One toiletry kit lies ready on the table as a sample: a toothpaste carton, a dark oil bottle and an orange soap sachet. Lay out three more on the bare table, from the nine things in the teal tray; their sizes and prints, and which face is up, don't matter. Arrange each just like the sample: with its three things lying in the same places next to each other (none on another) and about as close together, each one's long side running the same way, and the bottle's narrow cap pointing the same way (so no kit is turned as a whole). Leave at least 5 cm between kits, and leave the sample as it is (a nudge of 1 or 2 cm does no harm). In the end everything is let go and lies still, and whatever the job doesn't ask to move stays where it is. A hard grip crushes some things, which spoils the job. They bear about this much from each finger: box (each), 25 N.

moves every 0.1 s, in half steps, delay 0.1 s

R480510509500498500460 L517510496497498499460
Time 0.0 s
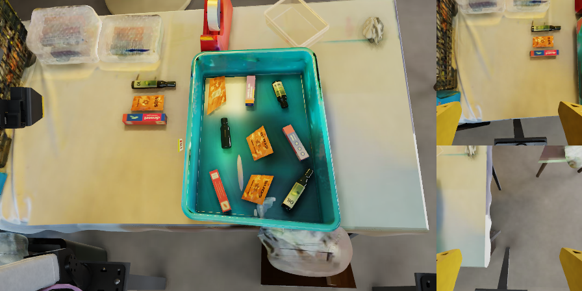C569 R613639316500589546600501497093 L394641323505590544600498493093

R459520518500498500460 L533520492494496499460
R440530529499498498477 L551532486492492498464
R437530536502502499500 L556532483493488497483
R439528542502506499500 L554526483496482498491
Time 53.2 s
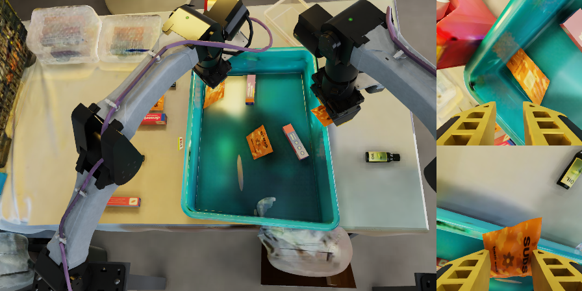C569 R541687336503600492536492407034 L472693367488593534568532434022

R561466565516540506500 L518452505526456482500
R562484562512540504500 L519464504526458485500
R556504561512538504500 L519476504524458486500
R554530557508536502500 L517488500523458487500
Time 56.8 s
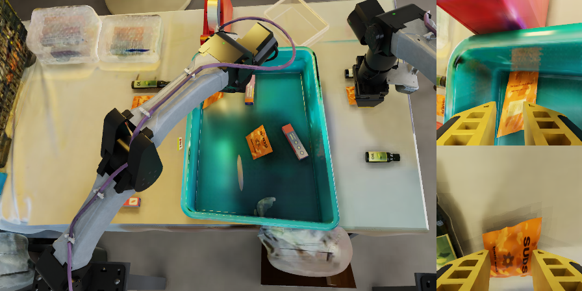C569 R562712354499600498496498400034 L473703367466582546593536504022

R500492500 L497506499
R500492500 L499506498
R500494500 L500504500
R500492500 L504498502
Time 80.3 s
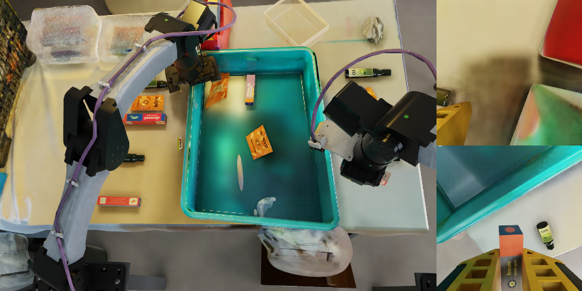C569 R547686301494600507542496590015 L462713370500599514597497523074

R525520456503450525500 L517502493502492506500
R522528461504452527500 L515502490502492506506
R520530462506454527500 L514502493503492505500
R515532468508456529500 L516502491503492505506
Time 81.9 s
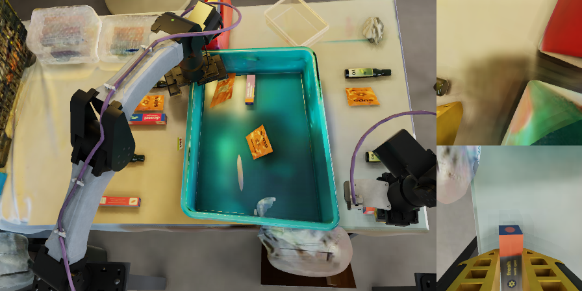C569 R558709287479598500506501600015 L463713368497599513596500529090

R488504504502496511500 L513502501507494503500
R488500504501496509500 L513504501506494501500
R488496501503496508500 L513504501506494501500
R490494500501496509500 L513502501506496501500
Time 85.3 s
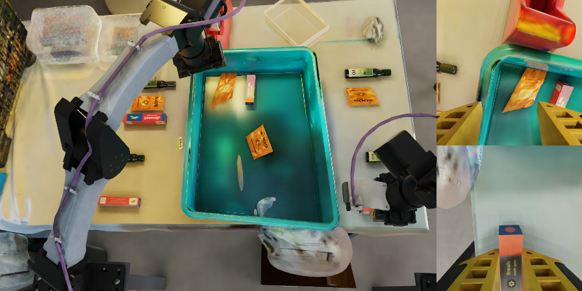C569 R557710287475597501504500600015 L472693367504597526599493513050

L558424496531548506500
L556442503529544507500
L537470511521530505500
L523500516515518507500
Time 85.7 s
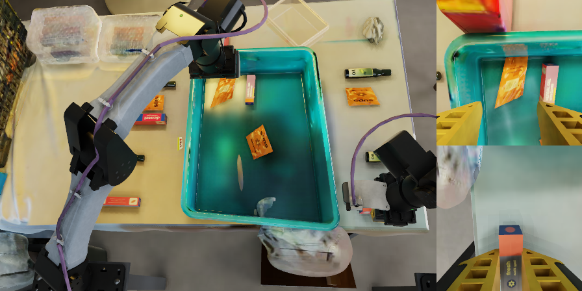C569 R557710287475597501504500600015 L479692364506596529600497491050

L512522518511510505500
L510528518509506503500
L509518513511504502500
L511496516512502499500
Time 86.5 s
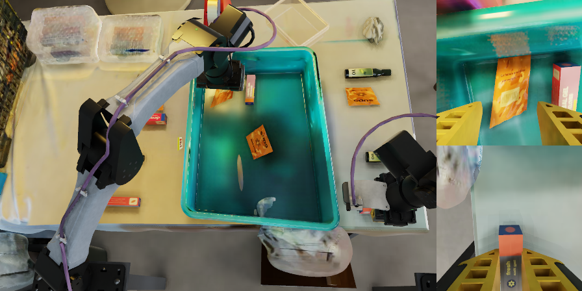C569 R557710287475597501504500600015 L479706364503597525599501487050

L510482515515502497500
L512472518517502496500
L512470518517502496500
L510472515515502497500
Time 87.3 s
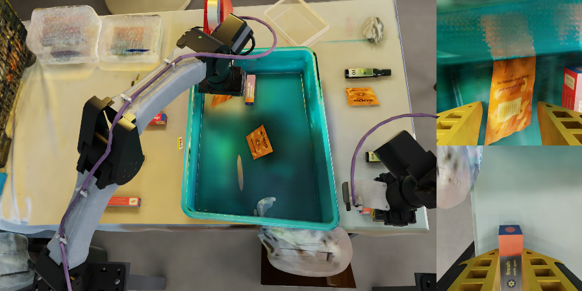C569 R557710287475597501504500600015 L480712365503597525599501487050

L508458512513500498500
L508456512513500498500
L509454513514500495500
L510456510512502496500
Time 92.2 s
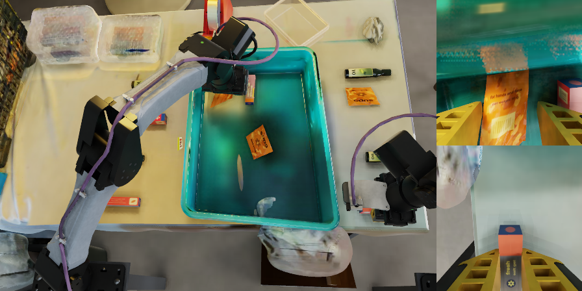C569 R557710288475597501504500600014 L482713368505594533599500486038

L494508495497498502486
L494508495497498502493
L494508495497498502494
L494508495497498502494
L494508495497498502504
L494508495
L494508495
L494508495
L494508495
L494508495
L494508495
L494508495
R500492500500500500514 L494508495497498502508
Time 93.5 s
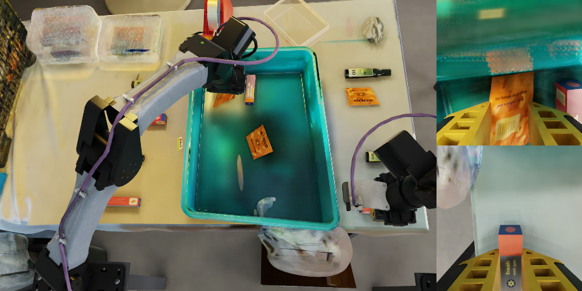C569 R557710288475597501504500600014 L482713368505594533599500486030

R500484500500500500513 L494508495
R499464503500500500507 L496480488
R499444503 L499452481
R492430506499504498500 L500424476
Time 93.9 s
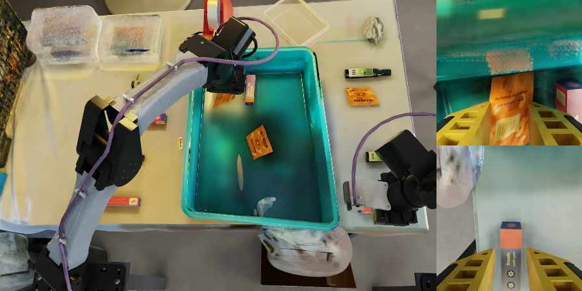C569 R557706288474597502504499600027 L482713368505594533599500486030

R492428506498508497500 L502398472
R487436506494514495540 L507372478
R483442504490518492540 L512358482505498497500
R477446506489522491522 L510354483510498493500
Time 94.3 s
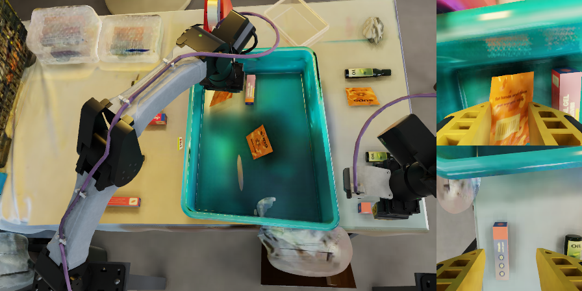C569 R554695292473596505508497600066 L482702366504595531599501485030

R477450509486526490500 L501366480510498493500
R475462513485530489500 L478388464502506499500
R473468514485532489500 L466376458500514500500
R466478518485534489500 L455376449500528500500
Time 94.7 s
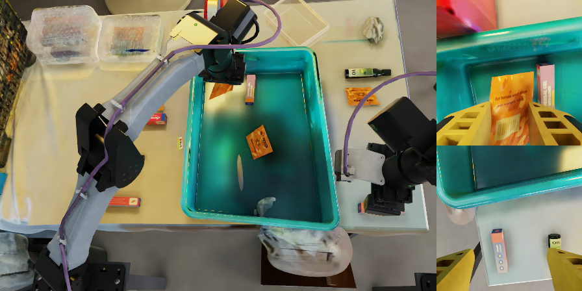C569 R548685295474596506519498598068 L481697363503596529598503482030

R460486523485538489500 L447378437497538499500
R454494529487542487500 L436392432498546497500
R453500530487544487500 L438404441502550492500
R452502533488546489500 L440420442505552489500
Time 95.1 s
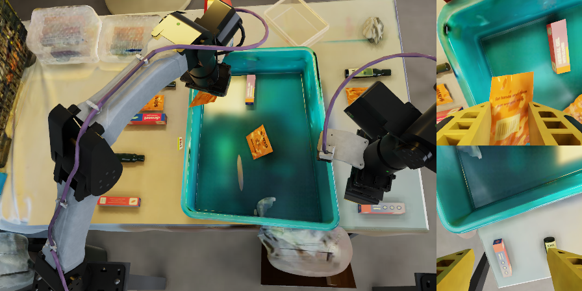C569 R540681300478597506535502594068 L470691352500598518593506463030

R453504535489546488500 L452422451510554483500
R452506536489546488500 L461422457512556479500
R451508534489546488500 L463422460516556477500
R451510534490546490500 L463424460516558477500
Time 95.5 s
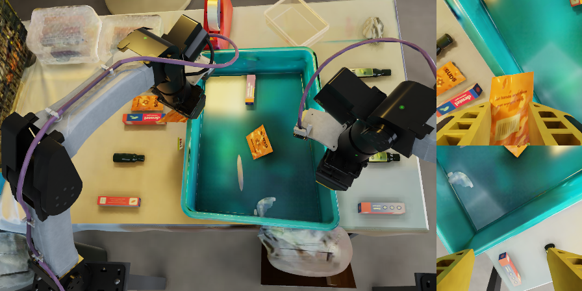C569 R531680307481598507553504585068 L458691341505599511581502442030

R452512533492546488500 L461430457516558477500
R454512532492546488500 L461434457516558477500
R452514533491546487500 L458438453517558479500
R455520533491546487500 L461446454517558479500
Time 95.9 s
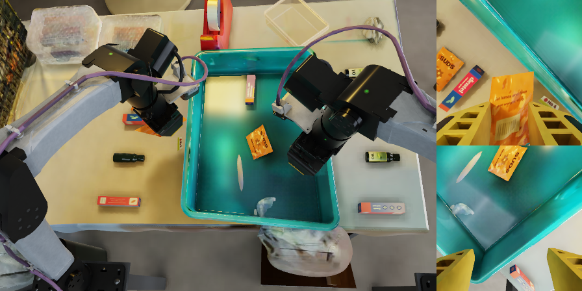C569 R522678313483598510569505573068 L448691332511599506564497423030

R455528533491544487500 L463454453517558479500
R460542527491544487500 L465468456516556477500
R462550526493542486500 L465478456516554477500
R464558525493540486500 L467486459517552476500
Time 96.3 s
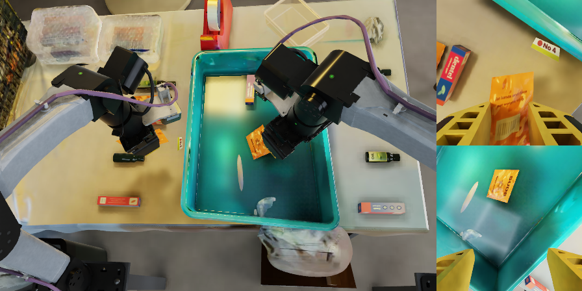C569 R513679319486598511581505558068 L438694322517599500543493410030

R462562526494540487500 L468488461520552476500
R465566527494540487500 L471488464520552476500
R465568527494538487500 L472490466522552475500
R467572523495536486500 L471494469522550475500
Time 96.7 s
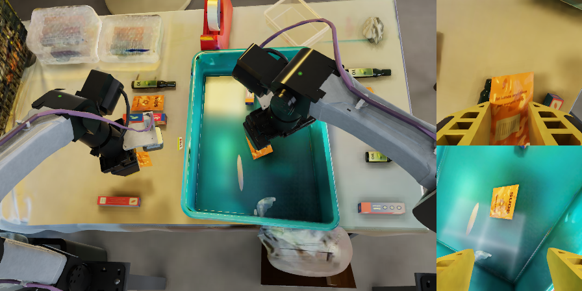C569 R506685325489599512590505543068 L429700314522597495522491403030

R472574519495534486500 L474496469522548475500
R487564506495526486500 L489484484521538478500
R496564501494520487500 L501490497521530481500
R502564499494516487500 L509494506522522482500
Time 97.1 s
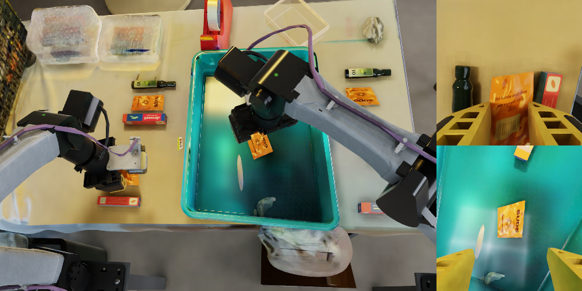C569 R501691328491599513595504531068 L423706307527596492504491400030

R499566503496514488500 L507500507519516485500
R498566504496510488500 L508496509517512486500
R497566502498508489500 L511490516515508487500
R495562503499506491500 L514488517514506488500
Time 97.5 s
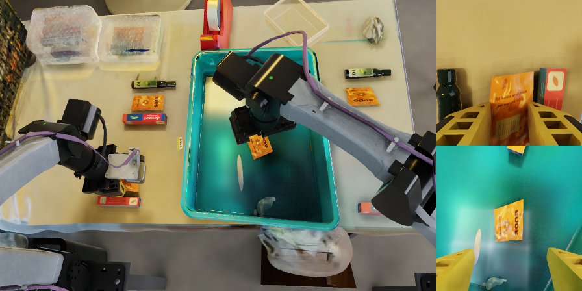C569 R501695329494599511596503527068 L422710306528596493497494400030

R494560502500506493500 L515488514512502489500
R496564501499506491500 L513488513509502489500
R496564501499506491500 L512488511508500490500
R495560503500506493500 L513488513508500490500
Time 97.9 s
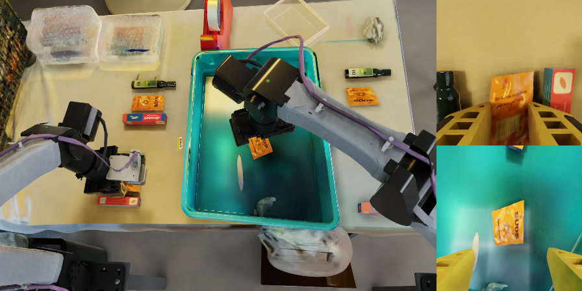C569 R501697329494599511597503525068 L422712307529596494495496400030

R497564502499504491500 L512488511508500490500
R498560501498504489500 L512482511508500490500
R498554501499504491500 L512478511508500490500
R498550501499502491500 L514478510508500490500
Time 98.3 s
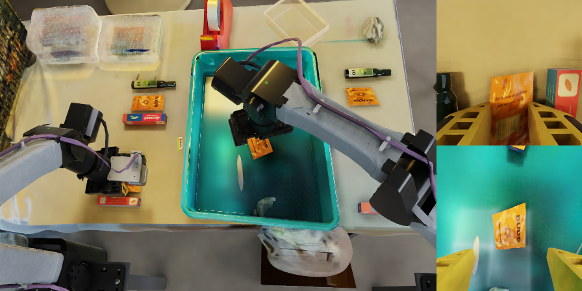C569 R500700329495599511597502524068 L422713307529596495495496400030

R498544501498502494500 L512478511506500491500
R500544500497502492500 L512478511506500491500
R500544500497502492500 L511478509506500491500
R502540499497502492500 L508480509507500493500
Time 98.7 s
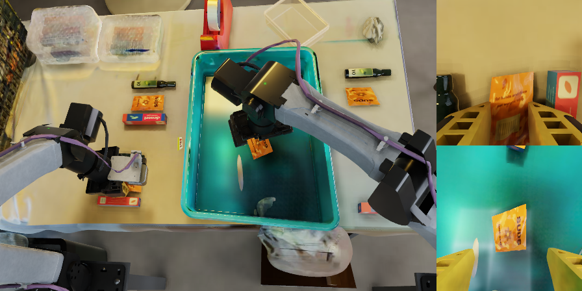C569 R500702329496599511597501524068 L423713307531595495495496400030

R499524498 L507482510507500495500
R497502502 L504484509506500498500
R495490503 L502490506
R498492504 L501494504
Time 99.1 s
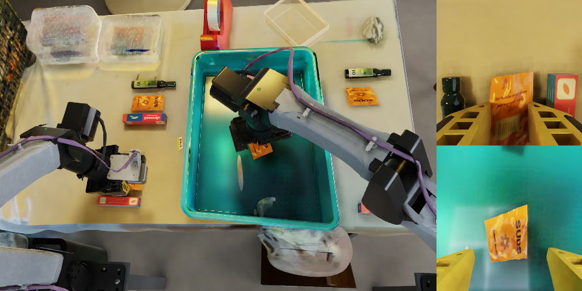C569 R500706329499600510597499524068 L424711307533594497495499400030

R498496501 L501494504
L499496503
hold
hold
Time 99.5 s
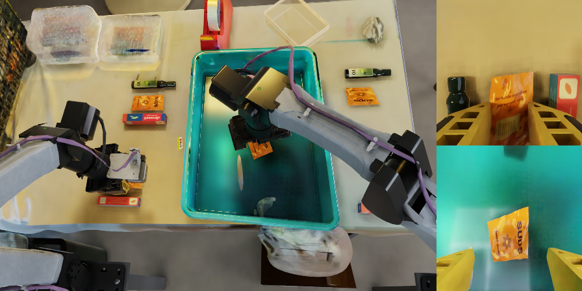C569 R500705329498599510597499523068 L424711308533594498495500400030

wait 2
R500512500500498500500
R500522500
R499530498500496500500
R499526498
R496516501501494502500
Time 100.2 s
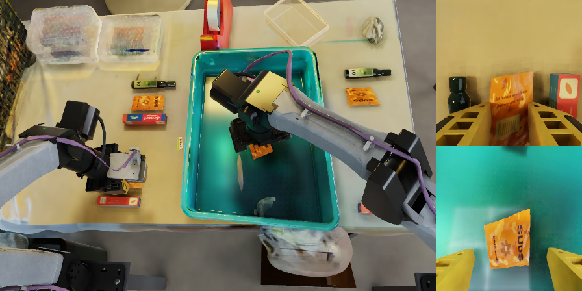C569 R500710329499600510597498523068 L424711308533594498495500400030

R496506501502494503500
R499510498501494502500
R501512497500494500500
R499506498501494502500
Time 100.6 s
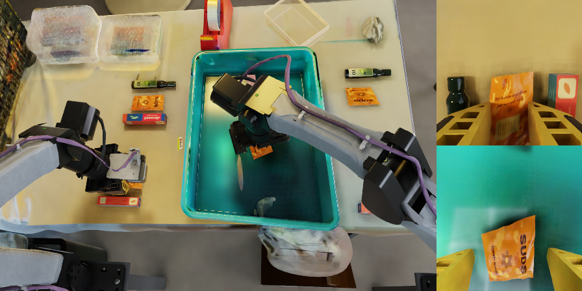C569 R500713329499600510597499523068 L424711308533594498495499400030

R497502499501494502500
R497502499501494502500
hold
hold
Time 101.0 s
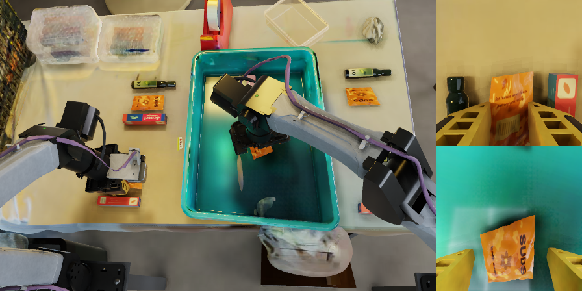C569 R500713329499599510597499524068 L424711308533594498495499400030

hold
hold
hold
hold
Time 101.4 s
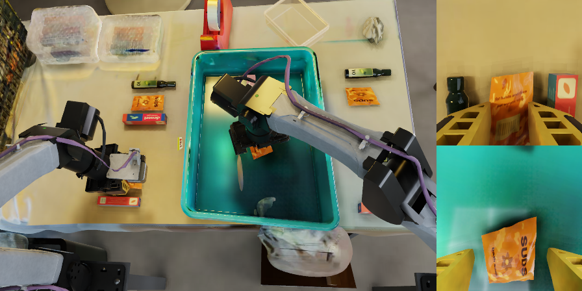C569 R500713329498599510597499525068 L424711308533594498495499400030

hold
R501502497500496500460
R501502497500496500460
R504502495500498500479
R504502495499498498494
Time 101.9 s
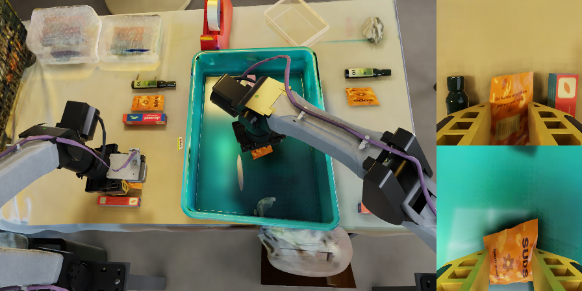C569 R499713330498599512597499525034 L423711308533594498495499400030

R504502495499498498495
R504502495497498499495
R504502495497498499505
R504502495
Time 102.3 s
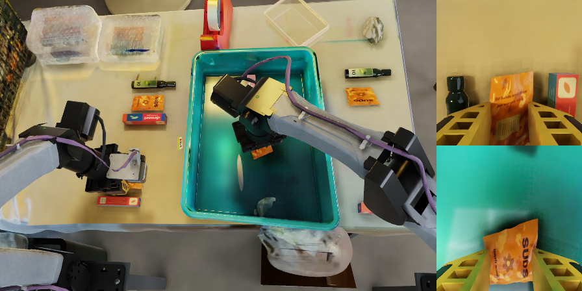C569 R499713330497599512597499526034 L423711308533594498495499400030

R504502495
R504502495
R504502495
R504502495
R504502495
R504502495
R504502495497500499508 L500492500500500500514
R504502495 L500484500500500500514
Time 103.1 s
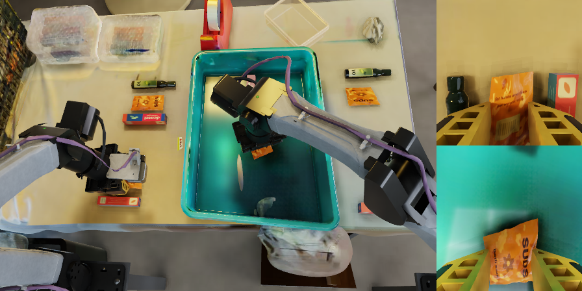C569 R499713330497599512597499526034 L423710308533594498495499400035

R504474495 L500480500500500500514
R504446495 L499484498498500501506
R501418497501500502500 L497488495
R501402497503500505500 L494488495497500502500
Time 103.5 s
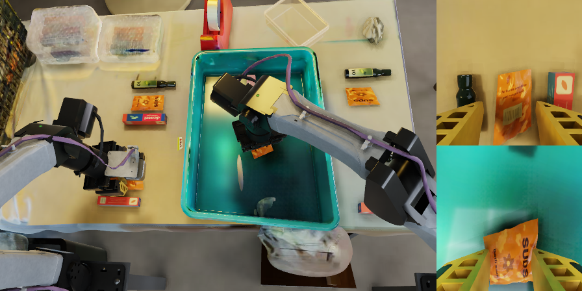C569 R498707330495599513597501526034 L424707309533594499495500400048

R516412489500496500500 L494484495498500504500
R530412480498492497500 L493482497
R545402477495482496500 L493480497499500506500
R555392474495474496500 L492482496497500507500
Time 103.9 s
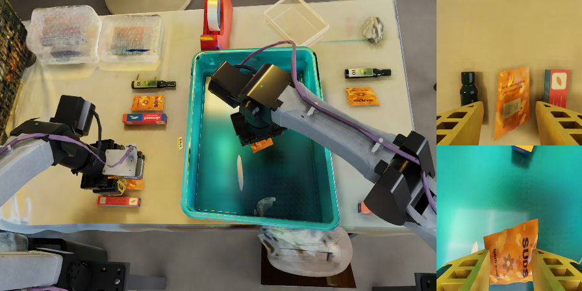C569 R500701329497599512595499530034 L423705309532595499495500400048

R566382472496468498500 L492482496497500507500
R571382466496464501500 L491482494496500505500
R581404466497460502500 L491482494496498505500
R585424468495456503500 L491482494496498505500
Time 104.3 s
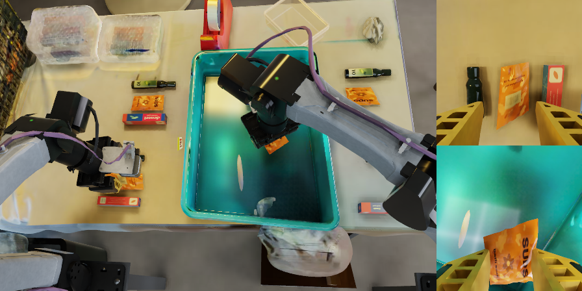C569 R509688323499600509589496546034 L422701309529596499495500400048

R582446471497454507500 L493482493497500507500
R569458477501450512500 L493482493497500507500
R565466477503448515500 L491482494497500507500
R561468480504448517500 L492480496
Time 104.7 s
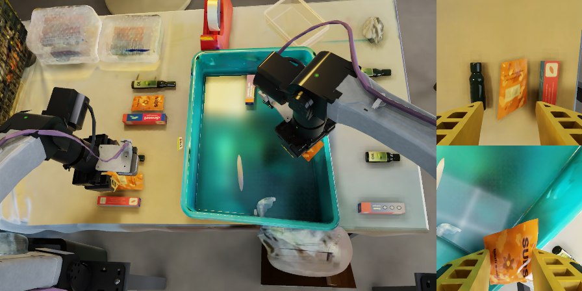C569 R525686317502600504575496566034 L421698309527596499495500400048

R560468481505448518500 L492480496
R559468484507448517500 L492482496498500504500
R560470481507448517500 L493482493497500507500
R560472478506446515500 L493482493497500507500
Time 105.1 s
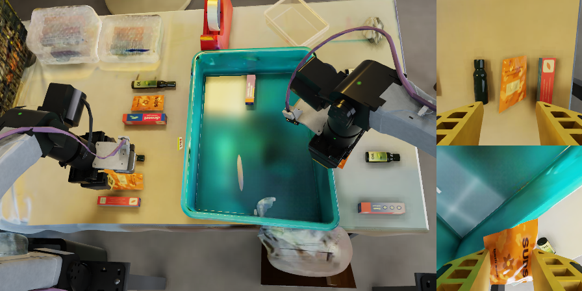C569 R537686312499600503557498582034 L420695309525597499495500400048

R562480477504446517500 L492480496497500507500
R562486477504446517500 L492480496497500507500
R556502479504450517500 L492482496496500505500
R547514480506454515500 L493482493496500505500
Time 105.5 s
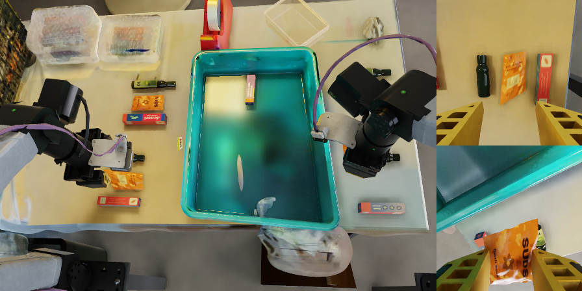C569 R550688307496600501536501593034 L419691309523597499495500400048

R539526483506458515500 L493482493496500505500
R537532487506460515500 L491480494499500506500
R533536492507462517500 L491480494499500506500
R527534496508466519500 L491482494499500506500
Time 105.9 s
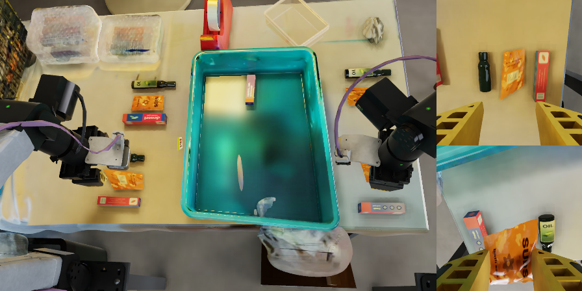C569 R560697301495600498517503599034 L418688309521598500495500400048

R511518502510474518500 L494488495
R497514509510482518500 L495490496
R487512513509490516500 L495492496496500505500
R488514511507494514500 L495492496
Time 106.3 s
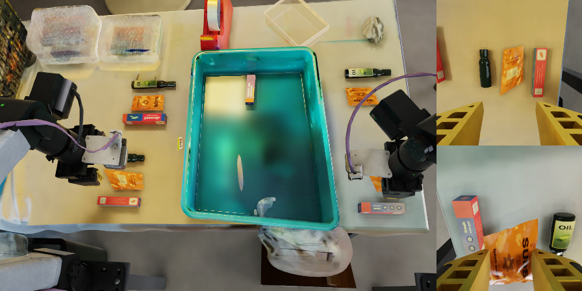C569 R563704300493600499506502600034 L418686309520598499496500400048

R490514510506496513500 L495494496
R491510508504498512500 L497496495
R491508508502500511500 L496496498
R491506508500502510500 L497494499
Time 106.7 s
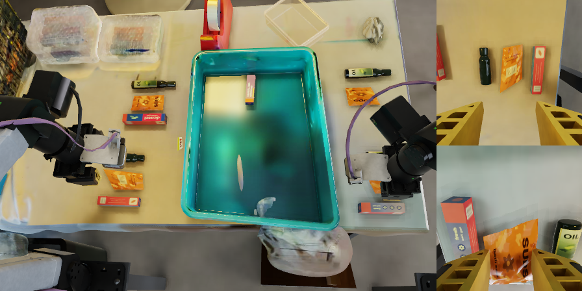C569 R563707301492600501503499600034 L417685309519598499496500400048

R490510507498502508500 L496494498498500504500
R491514504498502508500 L496494498
R493518500496502508500 L496494498
R493512500496502508500 L496496498
